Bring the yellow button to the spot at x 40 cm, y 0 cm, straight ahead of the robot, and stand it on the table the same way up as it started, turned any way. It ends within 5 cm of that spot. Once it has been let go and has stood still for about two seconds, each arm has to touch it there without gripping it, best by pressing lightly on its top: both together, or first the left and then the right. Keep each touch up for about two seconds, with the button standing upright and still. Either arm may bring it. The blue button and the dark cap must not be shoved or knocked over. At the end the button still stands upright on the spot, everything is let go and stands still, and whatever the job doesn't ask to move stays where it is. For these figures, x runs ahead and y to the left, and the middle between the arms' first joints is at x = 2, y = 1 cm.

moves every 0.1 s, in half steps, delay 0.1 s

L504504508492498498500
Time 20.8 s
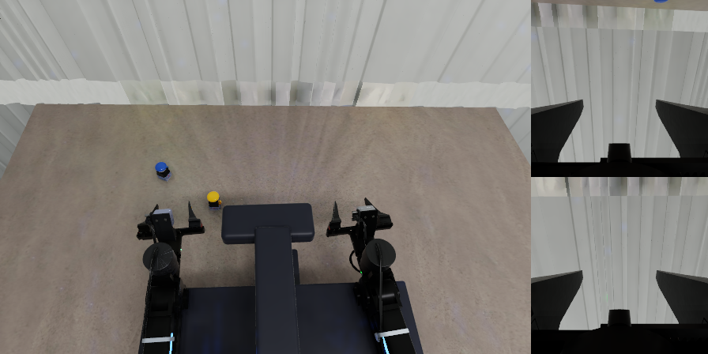C557 R559696358485503599401500485084 L438694354492506599400503491084

L509510515484498497500
L516516529468494492500
L522520541457492489500
L525530554447488487500
L529540558439488484500
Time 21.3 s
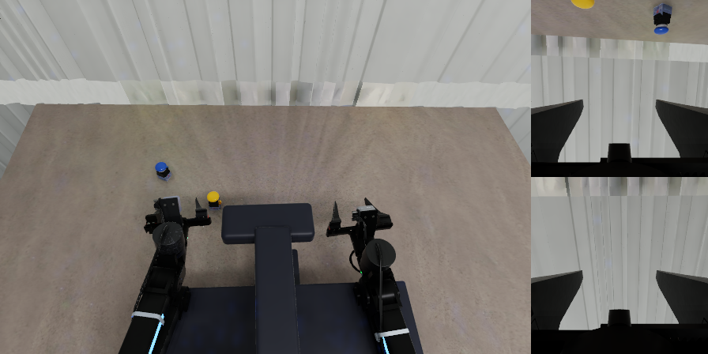C557 R559696358485503599401500485084 L443700363489540591401505486084

L531550556435488482500
L531554552433488482500
L531560546431488484500
L534564542429488484500
L532570536427488484500
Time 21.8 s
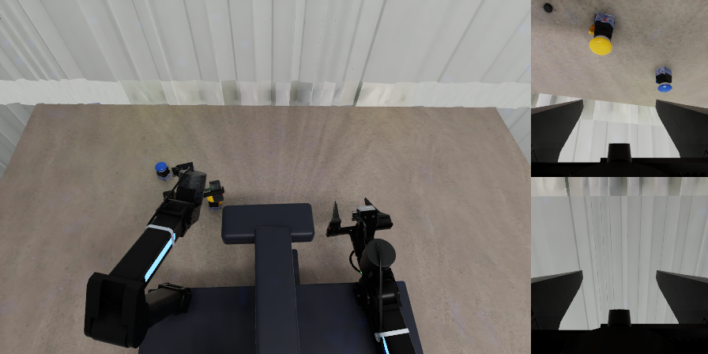C557 R559696358485503599401500485084 L451713377490583555403505475084

L530570534429488482500
L525570523433490484500
L521568517435490486500
L516556509447492489500
L512546501454494491500
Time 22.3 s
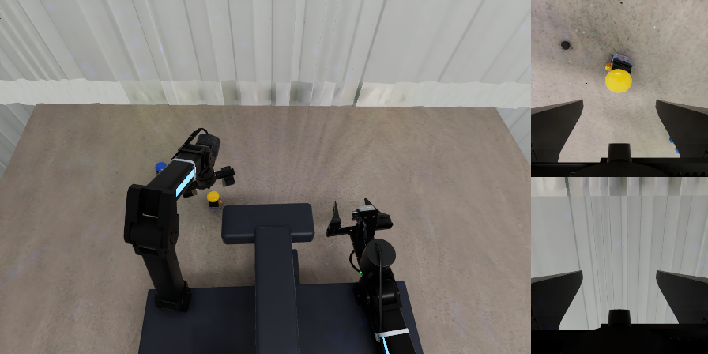C557 R559696358485503599401500485084 L456727384498599511406502466084

L506530496468496494500
L504522494478498497500
L500512492488498499500
L500508494494498500500
L500506496
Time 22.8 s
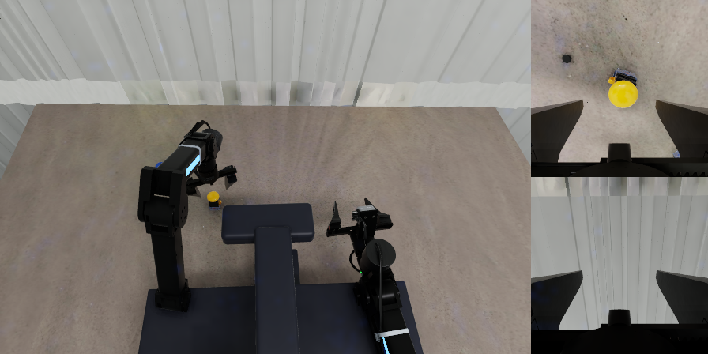C557 R559696358485503599401500485084 L457730384500600500406500465084

L500506496
L498506496
L498506496
L500504496
hold
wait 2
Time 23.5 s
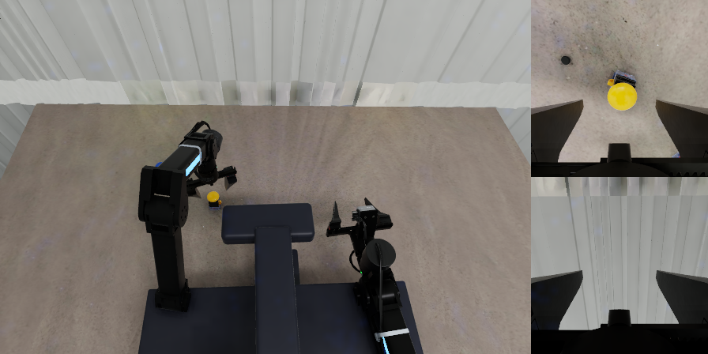C557 R559696358485503599401500485084 L457731384500600498407500464084

hold
L498508502
L496514504
L494532504
L494544504
L496546504
L498540506
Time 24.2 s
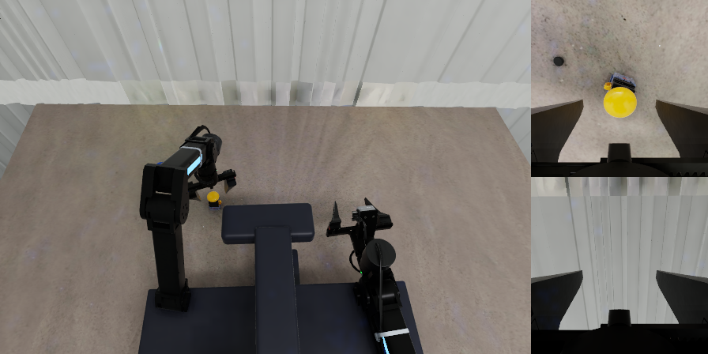C557 R559696358485503599401500485084 L456738384500600498407499464084

L500526504502502500487
L500518502502502500487
L500508502502502500460
L500504502500502500460
L500502500500502500460
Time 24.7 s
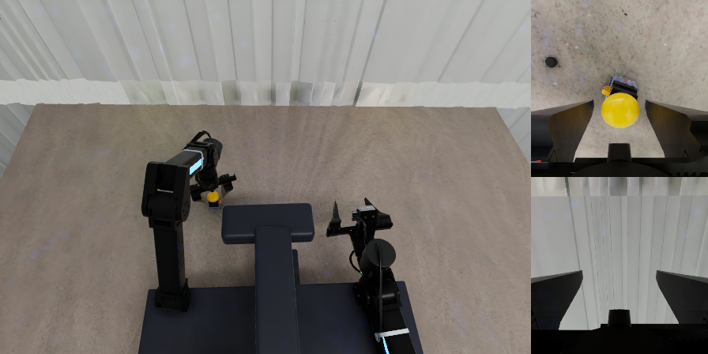C557 R559696358485503599401500485084 L456742384500600498407500464040

L500502500500502500460
L500502500500502500460
L500502500500502500461
hold
hold
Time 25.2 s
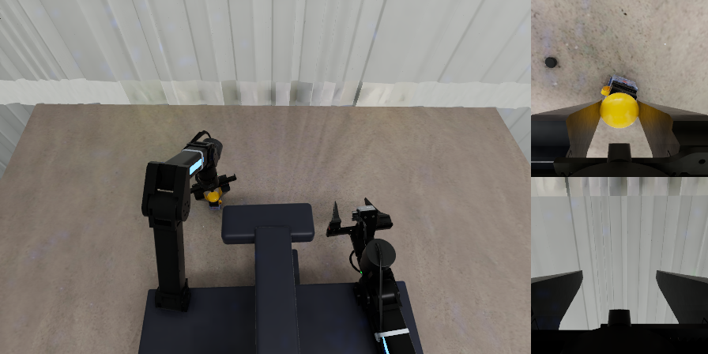C557 R559696358485503599401500485084 L456742384500600498407500465040

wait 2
L500490500500504500490
L502480500500508500490
L516458501500518500490
L530438504502526500490
L564434506502536500490
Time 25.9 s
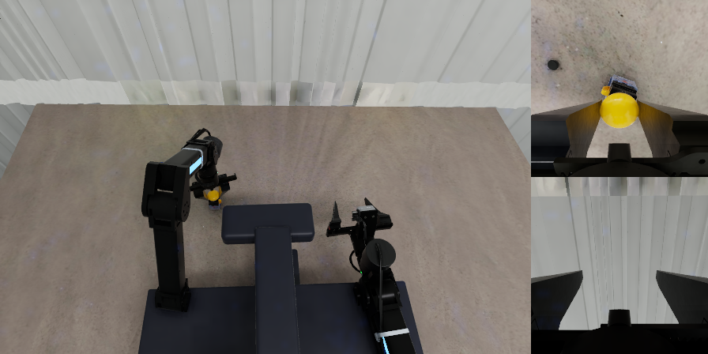C557 R559696358485503599401500485084 L458736385500600498404500473040

L592442505500544500490
L610462504498548500490
L610480502498548502490
L608496502496548502490
L610504506498548500490
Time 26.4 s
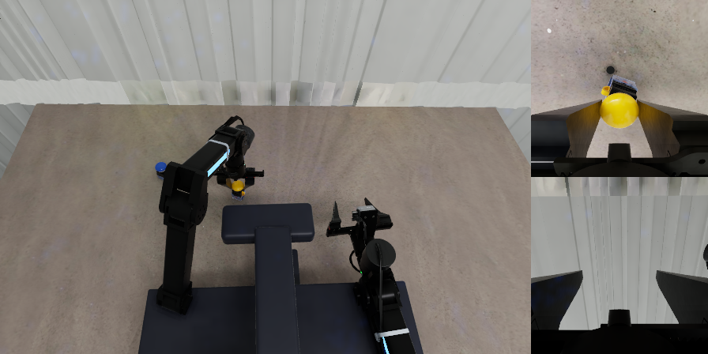C557 R559696358485503599401500485084 L483729388500600499400500510040

L592520505498542500490
L576528502498536500490
L550534501498528502490
L530536502500522500490
L512526503502514500490
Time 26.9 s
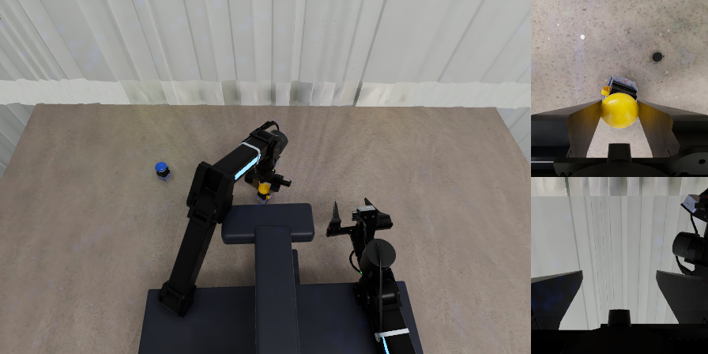C557 R559696358485503599401500485084 L500738389499600497407500538040

L506516504502510498490
L504506502
hold
hold
hold
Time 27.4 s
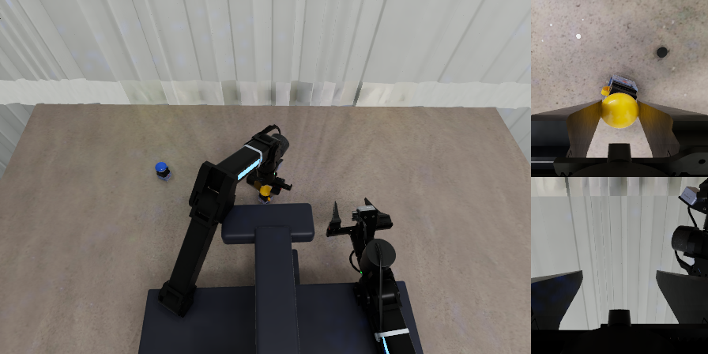C557 R559696358485503599401500485084 L500739389500600498409501541040

L500502500
L500508500
L500512500
L500512500
L500510502
L500510502
L502510500
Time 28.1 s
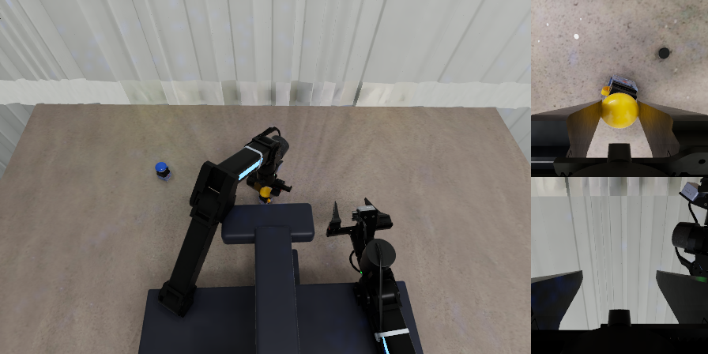C557 R559696358485503599401500485084 L500742389500600498409501541040

L502510500
L500500500
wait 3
L500502500500500500532
L500502500500500500532
L500500500500500500528
L500498500500500500508
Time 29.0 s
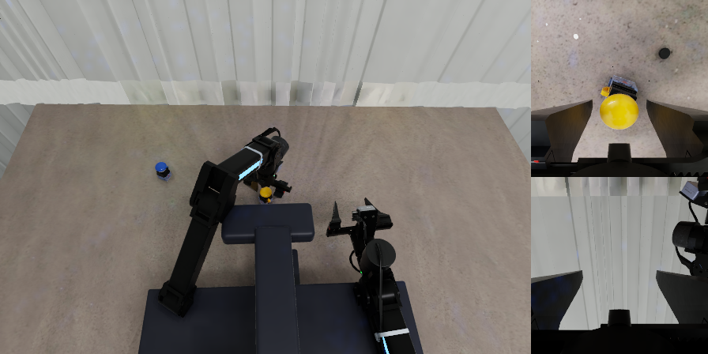C557 R559696358485503599401500485084 L500742389500600498409501541070

hold
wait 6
R489500509498494498500 L502492500510508493500
R479500519496490496500 L502486502519514485500
R454504537495476490500 L504472508534524474500
R433502552495466486500 L507464514544530467500
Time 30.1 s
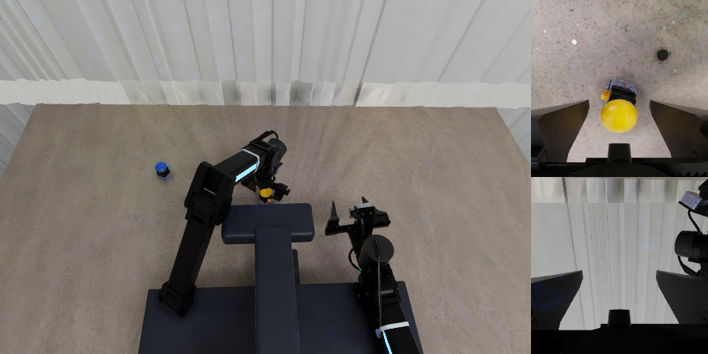C557 R556699362480510598402501480084 L499740387506600507412502548070

R414510561497454484460 L507460516548534463500
R406514565499450484460 L511458519550536463500
R402526562497448482460 L507460514550536463460
R402534558495448482460 L505458514550536463460
R403546552493448482470 L499458512550536461460
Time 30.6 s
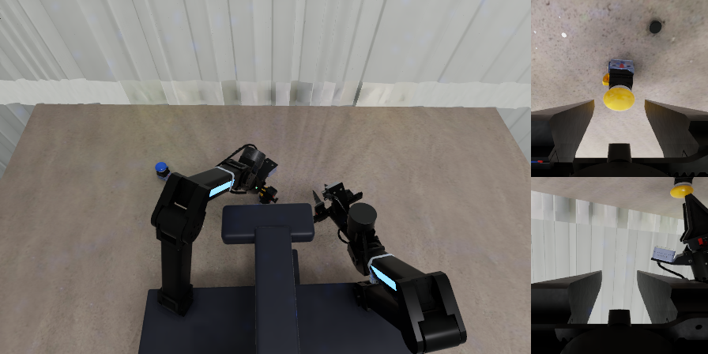C557 R536708377449525582417510445024 L498733388537587533428504570038

R405556549491448481486 L495460512552538461471
R407564543489448479500 L497476512550536465484
R410572539487448479500 L501488514546534467495
R420572527487454481500 L509494513540528472500
R431568518487458483500 L516496509533524478500
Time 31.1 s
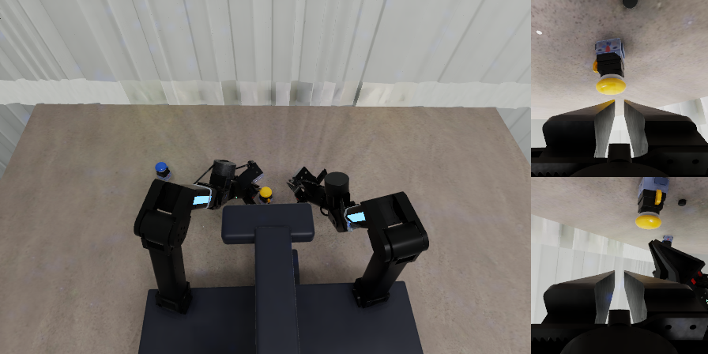C557 R516722389427541555445514417010 L496732390566561544447496584010

R445556509489466485500 L514492509523516483500
R456548503489472489500 L512492505517510489500
R470536498492482492500 L508492500508506492500
R480526497494488496500 L504494500504504496500
R488516495496492498500 L504494498
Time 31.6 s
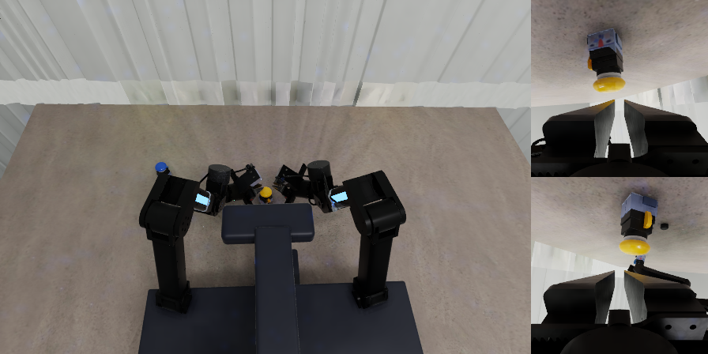C557 R507730392422549539462513408010 L498731391573551546452491587010

R494510494496494500500 L504494498
R496508492 L502496498
R496508494 L502496498
R496508496
R496506496
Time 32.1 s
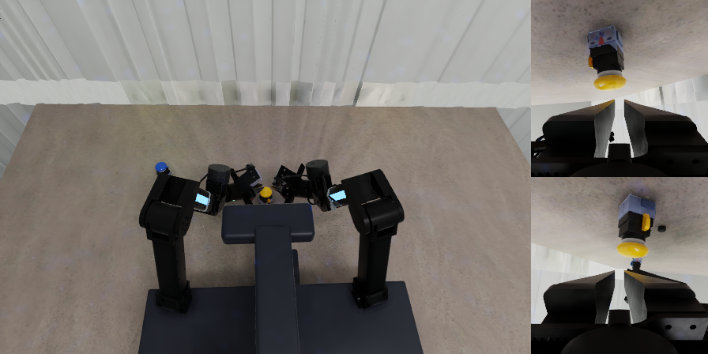C557 R506731391422550537464512408010 L498731391574551545453491588010

R498506496
hold
hold
hold
hold
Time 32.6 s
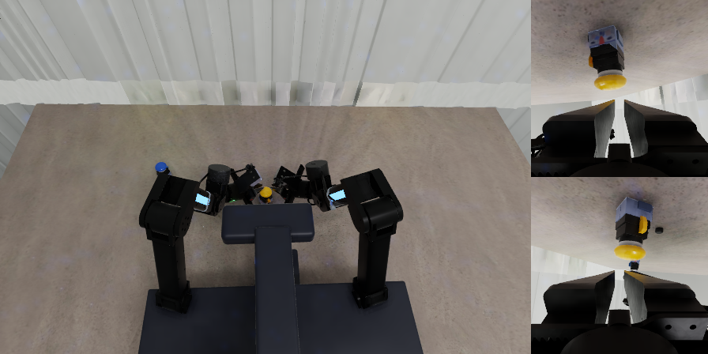C557 R506732391421550536464512407010 L498731391574550545453490588010

R494500502 L500502502
R488502505 L500508502
R486504505 L500512502
R492506504 L500516500
R500506504 L498516498
R502508504 L498518496
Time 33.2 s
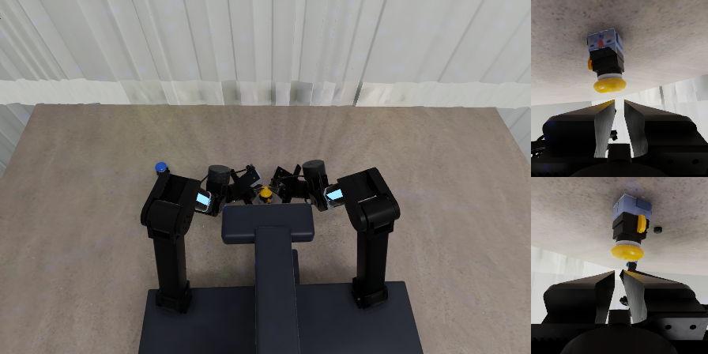C557 R504732391421550535466512407010 L498733391574550545453490588010

R502508502 L500514498
R502508500 L500512498
R502506500 L500512498
R504504502 L498514498
R504504502 L498512498
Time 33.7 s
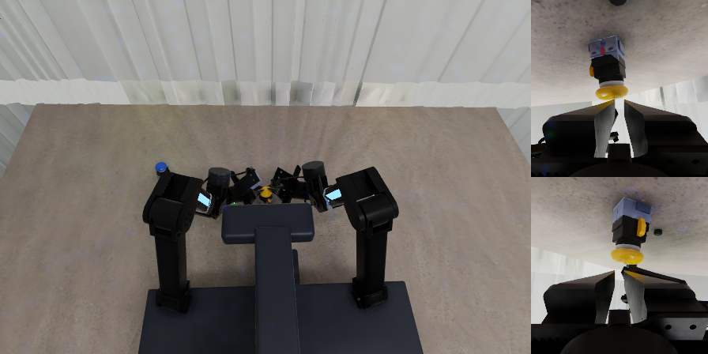C557 R504733391421550536466512407010 L498734391574549546453489588010

R504504502 L498512498
R504504502 L496514496
R502504500 L496514498
R502504500 L496514496
L496514498
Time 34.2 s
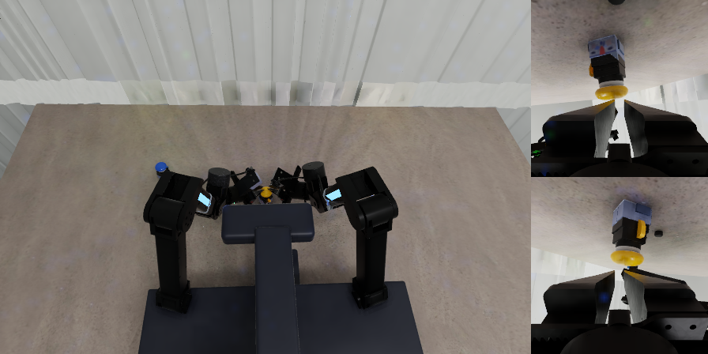C557 R504734391421550536465512407010 L498734391575548546454489588010

L496512498
R500502500 L496512498
R500504500 L496510498
R500504498 L496506500
L496504500
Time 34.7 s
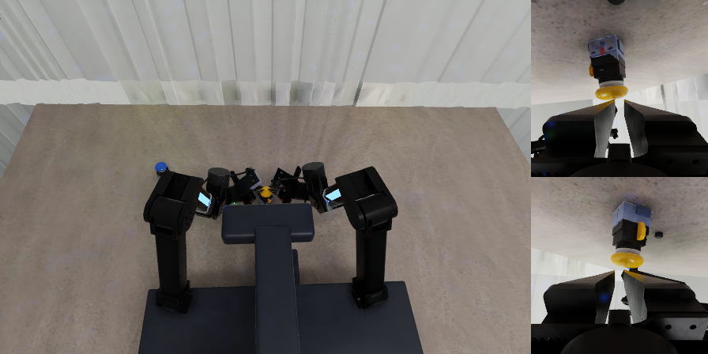C557 R504735391422550537465512407010 L498734391575548545454489588010

L496504500
R500502500 L496504500
L496504500
L496502500
L500500500500500500500
hold
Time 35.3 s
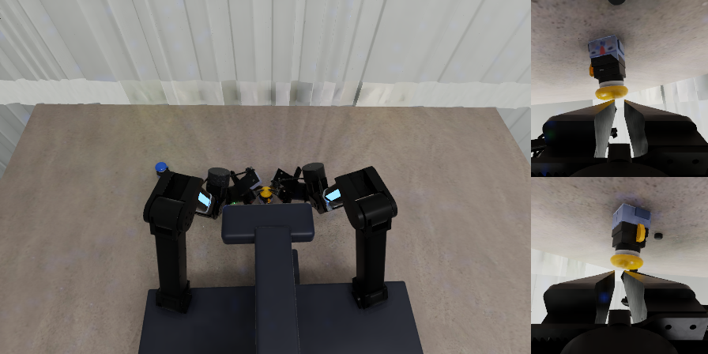C557 R504735391422550537464512407010 L498734391575548545454490588010

hold
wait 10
R500504500 L500496500
R500504500 L500496500
L500496500
L500496500
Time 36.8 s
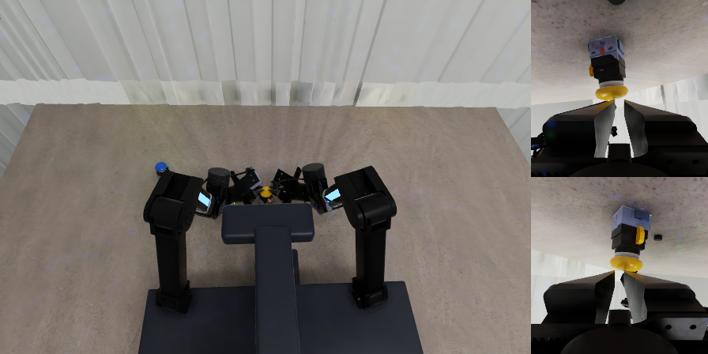C557 R504735391422550537464512407010 L498734391575548545454490588010

R500500498 L500494500
R500502498 L500496502
R500500500 L500500500
hold
hold
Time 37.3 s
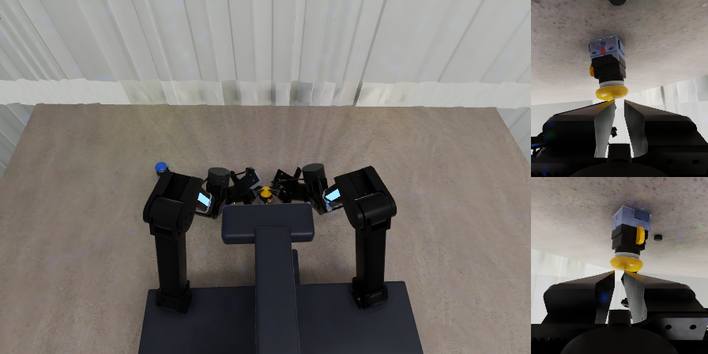C557 R504735391421550537464512407010 L498734390575549545453490588010

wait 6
R500502498
hold
hold
hold
R500502498 L500498500
R500504498
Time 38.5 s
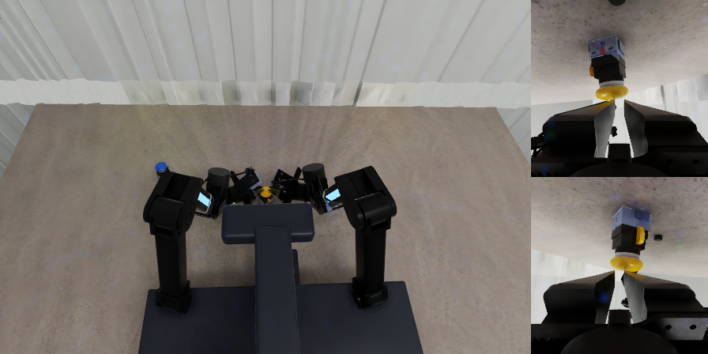C557 R504735391421550537464512407010 L498734391575548545454490588010

hold
hold
R500504498
R500504498
R500500500 L500500500
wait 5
